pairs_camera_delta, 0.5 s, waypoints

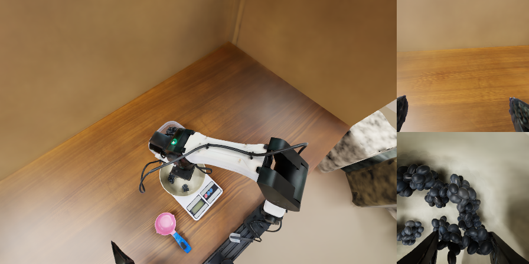R -42 141 688, 1 43 90, 37 -84 40, 41. L -275 344 500, -58 -68 45, 82 -50 29, 96. Camera 766, 0 -43 -90

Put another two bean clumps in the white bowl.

R: position x=+1 y=+1 z=+5 rotation rx=-0.2 ry=+0.3 rz=+0.2 grip=-2 | L: grip=+1
